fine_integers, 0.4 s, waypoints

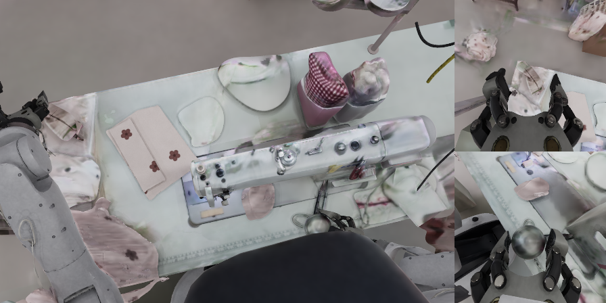R 169 -193 50, 56 63 -54, 80 -59 13, 75. L 578 412 201, 74 20 -64, 26 -97 0, 84. Camera 211 25 1006, 20 -4 -98, -22 -98 0
16867,-19346,4966,-21944,-12007,-12835,7462,57786,41200,20065,-27276,-3626,-12704,8370

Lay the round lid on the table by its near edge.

16467,-9123,5191,-20764,-12770,-12592,6773,57765,41207,20015,-27287,-3640,-12701,8522
